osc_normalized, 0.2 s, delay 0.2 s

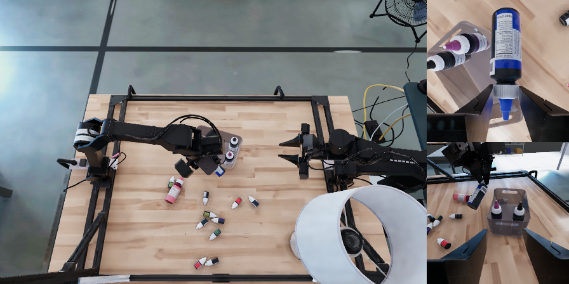R 45 -210 189, 17 93 -34, 98 -18 0, 37. L 39 59 143, 21 -24 -95, -61 72 -32, 26. Camera -293 31 1006, 41 0 -91, 0 -100 0

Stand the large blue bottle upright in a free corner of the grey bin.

[0.000, 0.000, 0.000, 0.000, 0.000, 0.000, 0.06, 0.158, 0.015, 0.032, 0.061, -0.128, -0.055, 0.66]
